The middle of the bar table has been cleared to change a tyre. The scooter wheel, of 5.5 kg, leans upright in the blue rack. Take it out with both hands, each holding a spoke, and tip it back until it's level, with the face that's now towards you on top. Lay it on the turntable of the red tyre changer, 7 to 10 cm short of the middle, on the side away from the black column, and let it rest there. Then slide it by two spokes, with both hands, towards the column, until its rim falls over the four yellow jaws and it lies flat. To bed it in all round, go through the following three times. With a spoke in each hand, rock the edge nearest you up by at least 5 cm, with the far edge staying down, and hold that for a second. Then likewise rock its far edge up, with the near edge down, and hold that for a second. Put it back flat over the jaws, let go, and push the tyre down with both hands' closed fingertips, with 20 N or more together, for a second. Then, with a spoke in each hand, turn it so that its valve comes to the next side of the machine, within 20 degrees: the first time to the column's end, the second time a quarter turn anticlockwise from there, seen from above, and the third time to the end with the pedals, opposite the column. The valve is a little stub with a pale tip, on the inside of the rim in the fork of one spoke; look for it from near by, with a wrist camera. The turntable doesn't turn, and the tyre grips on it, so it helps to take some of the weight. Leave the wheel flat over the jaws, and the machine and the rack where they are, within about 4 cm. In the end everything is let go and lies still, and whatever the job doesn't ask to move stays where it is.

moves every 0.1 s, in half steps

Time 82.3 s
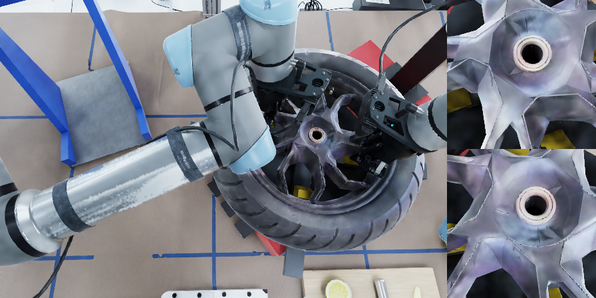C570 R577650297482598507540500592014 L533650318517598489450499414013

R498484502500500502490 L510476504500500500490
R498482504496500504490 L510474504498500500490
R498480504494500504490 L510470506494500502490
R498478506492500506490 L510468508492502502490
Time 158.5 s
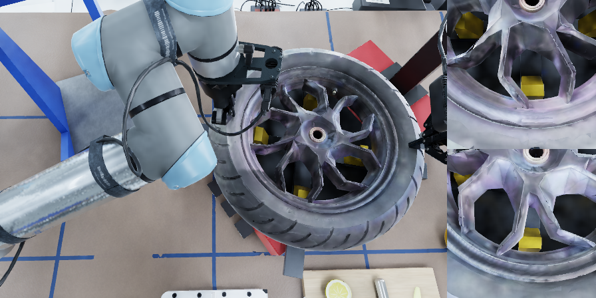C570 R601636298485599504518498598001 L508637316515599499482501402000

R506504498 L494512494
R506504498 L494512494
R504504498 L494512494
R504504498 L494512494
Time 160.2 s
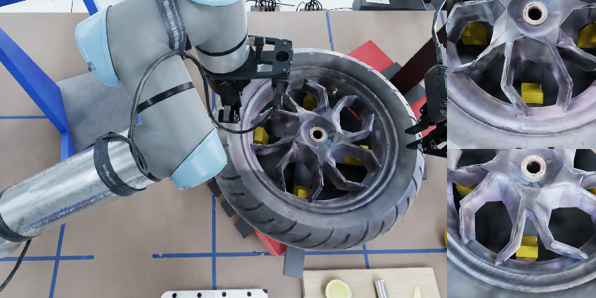C570 R597633300485599503516499599029 L511632314514599498486500401029

R469500523500488504500 L531500463500482496500
R469502523500486504500 L531502463500482496500
R469502523500486504500 L531504463500482496500
R469502523500486504500 L531506465500480496500
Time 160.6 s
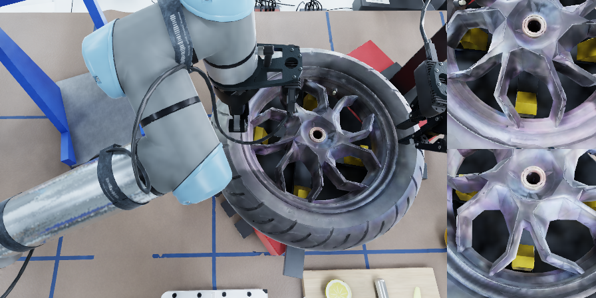C570 R594633303484599502511500599029 L514632311516599499493500400029

R469504521502486504500 L533508465500480496500
R469504521502486504500 L535508467500480496500
R467504519502486504500 L535508467500480496500
R465504517500486504500 L537508469500480496500
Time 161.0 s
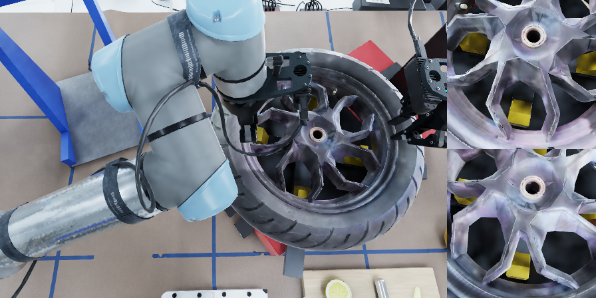C570 R591633305483598502506499600029 L518633307517598501501500400029

R465504517500486504500 L537506469500480496500
R465506515500486504500 L539508471500480496500
R463508515500486504500 L539510473500480496500
R464512513500486504500 L539514477500480496500
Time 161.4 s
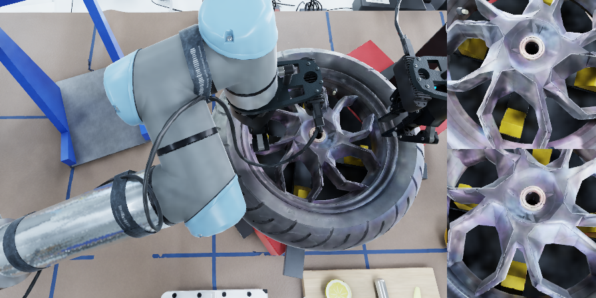C570 R586634307481598501499499600029 L523634303519598502511500401029

R464516513500486504500 L537518479500482496500
R468524509500488504500 L533526483500484496500
R472528507500490504500 L528532487500488498500
R478524505500494502500 L520528491500492498500
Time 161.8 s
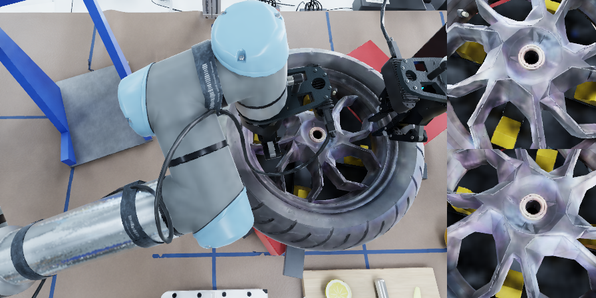C570 R583637309480598500495499600029 L527636302520598504517500401029

R484526503 L516528493
R488526502 L512528496
R490526500 L508528498
R490526500 L506530498
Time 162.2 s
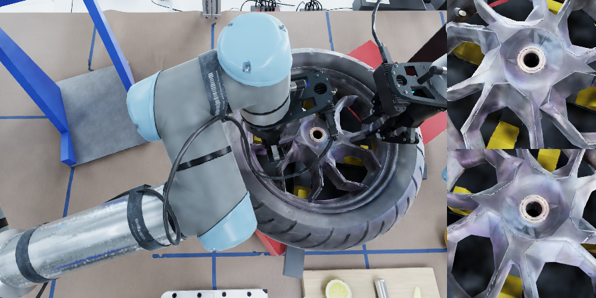C570 R581640309479598499494499600029 L529639301521598504519500402029

R492524500 L504530498
R494524500 L504530498
R494522500 L502528498
R494520500 L502526498
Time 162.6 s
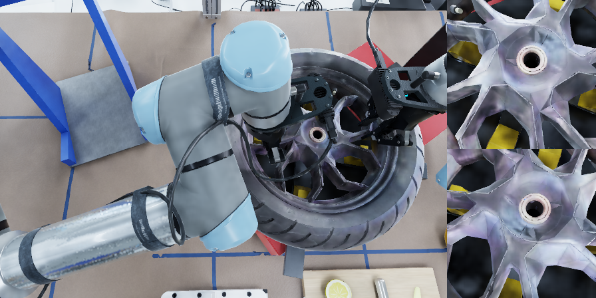C570 R581643309479598499494499600029 L530642301521598504519500402029

R494518500 L502526498
R496516500 L500524498
R496514500 L500522498
R496514500 L500520498
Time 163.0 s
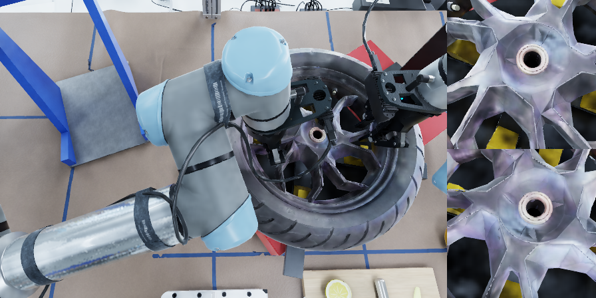C570 R580645309479598499494499600029 L530644301521598504519500402029

R496512500 L500518498
R496510500 L500516498
R498510500 L500516498
R498508500 L498516498
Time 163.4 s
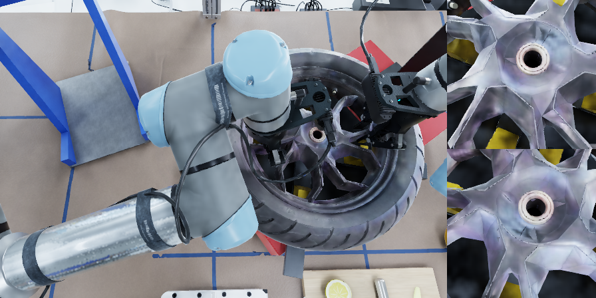C570 R580647309479598499494499600029 L530646301521598504519500402029

R498508500 L498516498
R498508500 L498516498
R498508500 L498514498
R496508500 L500514498
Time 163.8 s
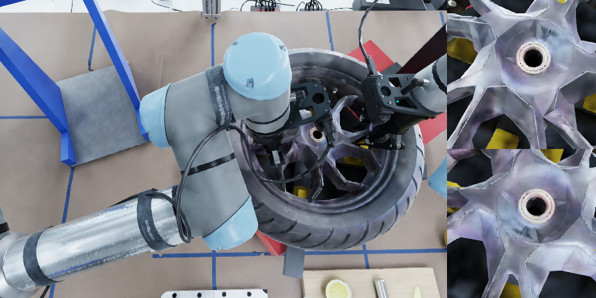C570 R580648309479598499494499600029 L531647302521598504519500402029

R496508500 L500514498
R496508500 L500514498
R496508500 L500514498
R498508500 L500514498
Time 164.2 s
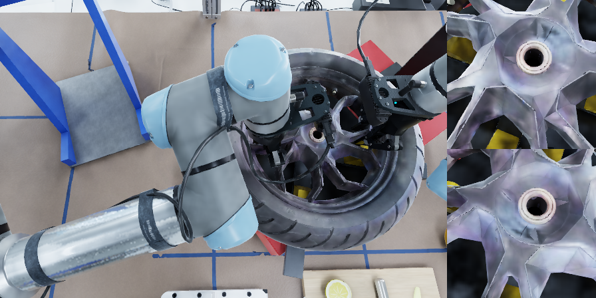C570 R579649309479598499494499600029 L531648302521598504519500402029

R498506500 L500514496
R498504500 L498512496
L498510496
L498508496
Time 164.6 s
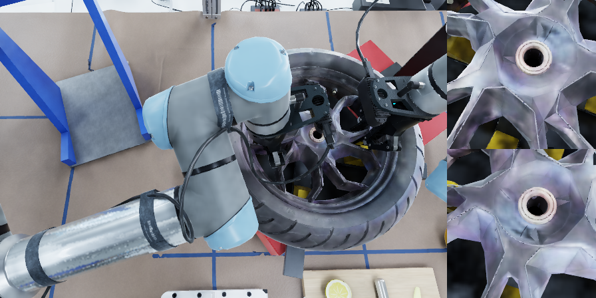C570 R579649309479598499494499600029 L531649301521598504519500402029

L498506498
L498506498
L498506498
L498504498
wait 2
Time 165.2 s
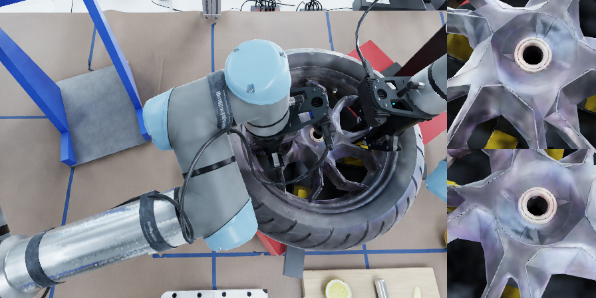C570 R579649309479598499493499600029 L531650301521598504519500402029

hold
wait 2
R500502500500500500495 L500500502500500500495
R500504500500500500495 L500502502500500500495
R500506500500500500495 L500504504500500500495
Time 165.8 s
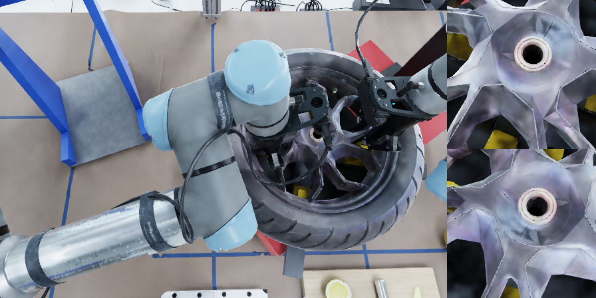C570 R579649309479598499493499600028 L531650301521598504519500402028

R500506500 L500504504
R500506498500500500495 L500506504500500500494
R500506498 L500506502
R500504498500500500493 L500502502500500500493
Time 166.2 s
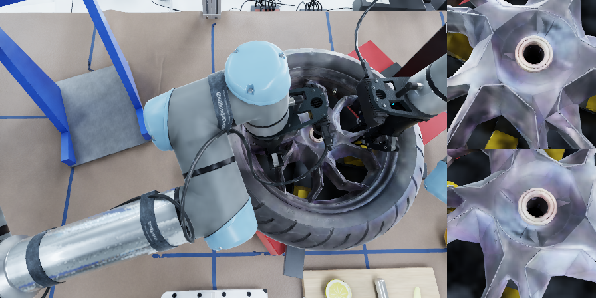C570 R579650309479598500493499600023 L531650301521598504519500402023

R502502500500500500493 L500500502500500500493
R502500500500500500492 L500498502500500500492
R502500500500500500493 L500498502500500500493
L500498502500500500495
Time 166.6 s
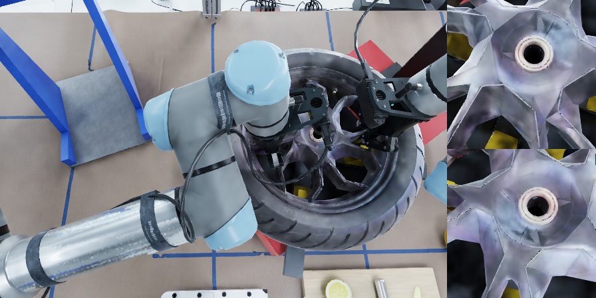C570 R579650309479598500493499600017 L531650301521598504519500402017

hold
hold
hold
R500500500500500500486 L500500500500500500486
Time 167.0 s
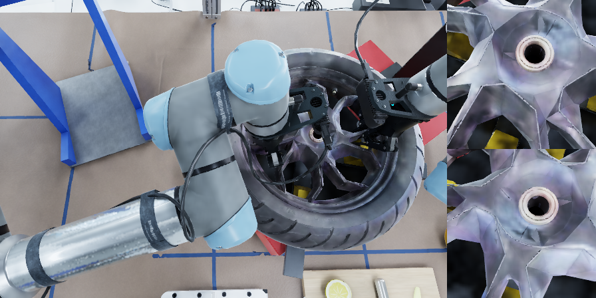C570 R579650308479598499493499600014 L531650302521598504519500402014

R500500500500500500486 L500500500500500500486
R500500500500500500486 L500500500500500500486
hold
L500500500502500500487
L500500500502500500487
R500498502 L502496502502500500487
R500496502 L502494502
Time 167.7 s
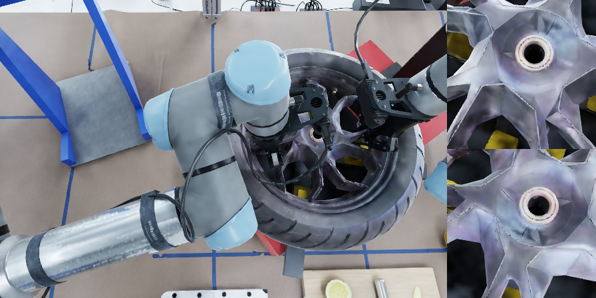C570 R579650308479598499493499600014 L531650301520598504519500402013

R498494502 L504492502
R498492502 L506488504
R498492502 L506486504
R496490502 L508484502
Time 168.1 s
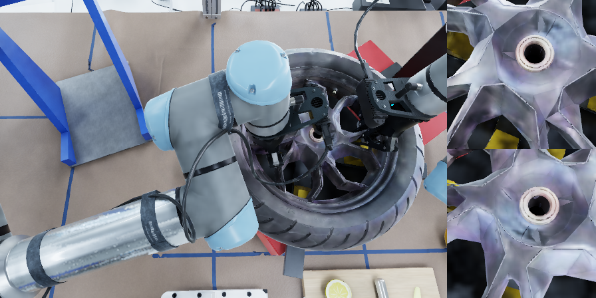C570 R579650308479598499493500600014 L531650302520598504519500402013

R496488502 L508482502
R496486504 L506482502
R496484504 L506480502
R494482502 L506480502
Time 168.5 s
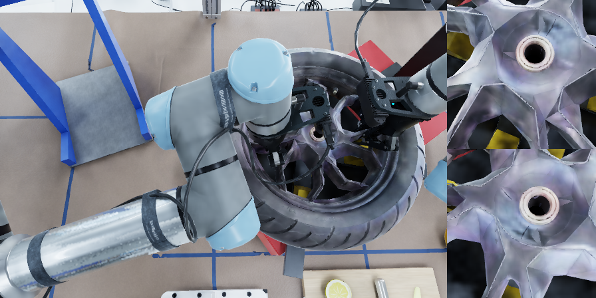C570 R579650308480598499494500600014 L531649302520598504519501402013

R494480502 L506478502
R496480502 L506476502
R496478500 L506474502
R496476500500502502490 L506472502500504498490
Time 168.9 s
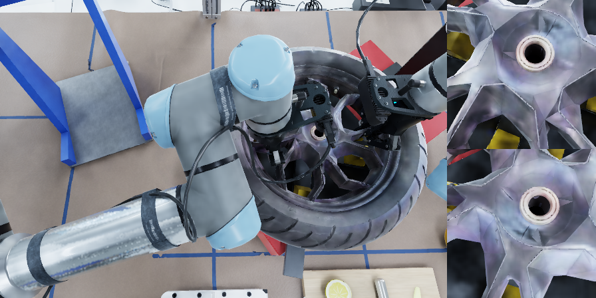C570 R579648308480598499494500600014 L531648302519598504519501402013

R496476498500504502490 L506472504
R496476496500506502490 L504472506500508498490
R496478494502510502490 L504474508500510498490
R496480490502512500490 L504476510500512498490
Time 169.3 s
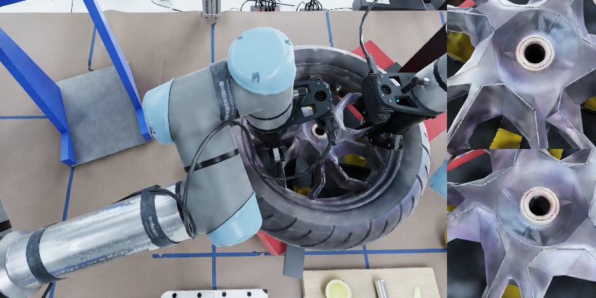C570 R579646308479598499496500600014 L530646303519598504517500401013

R496484488502516500490 L504480512500516498490
R495488484502518500490 L504482514500520498490
R493492480500522500490 L503486518500524498490
R493492478500524502490 L503488520500526498490
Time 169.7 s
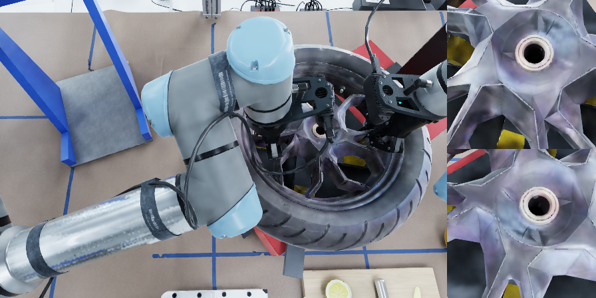C570 R579645306480598501504500600014 L530645304520598502509500400013

R493494476500526502490 L505488522500528498490
R493494476502526502490 L505488524500528498490
R493494482502520502490 L507490518500522498490
R493494484502518500490 L507490518500520496490
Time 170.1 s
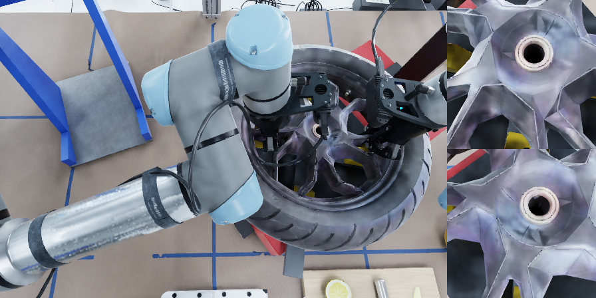C570 R579645303480598503514500599014 L530645307520598500499500400013

R493496484502518500490 L507492516500518496490
R494500486502516500490 L506496514500516496490
R494502488500514502490 L506498514500514498490
R494506492500510502490 L506500510502510498490
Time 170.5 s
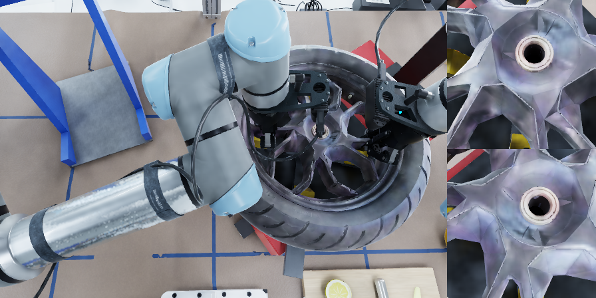C570 R579645302480598505520500598014 L530645308520598498493500400013

R494506494500506502490 L506502508502508498490
R494506496 L506500506
R494506498 L506502504
R496506500 L506502502
